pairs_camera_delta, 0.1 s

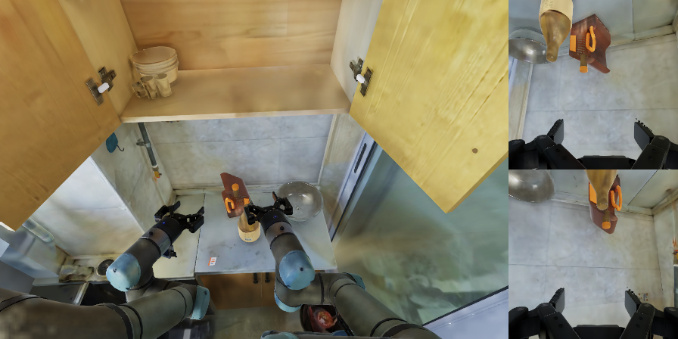R 26 94 806, -24 -46 86, -96 20 -17, 78. L -218 127 836, 30 -41 86, -95 -21 23, 88. Camera 1123, -3 -69 -73

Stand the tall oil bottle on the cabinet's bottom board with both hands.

R: position x=-5 y=+6 z=+13 rotation rx=+1.0 ry=-0.8 rz=-0.6 | L: position x=+5 y=+7 z=+13 rotation rx=+0.9 ry=+1.4 rz=+0.9
